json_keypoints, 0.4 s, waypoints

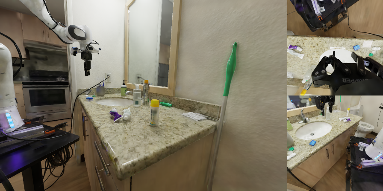R 424 -67 219, -3 -3 -100, 52 86 -4, 69. Camera -183 -800 200, 91 38 -15, 39 -92 3
{"arm": {"points": [428.5, -64.0, 338.5, 401.4, -105.4, 220.4, 447.3, -29.2, 216.8]}}

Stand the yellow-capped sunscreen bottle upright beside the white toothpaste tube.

{"arm": {"points": [461.5, -201.9, 338.1, 427.2, -233.8, 218.8, 494.7, -174.7, 217.4]}}
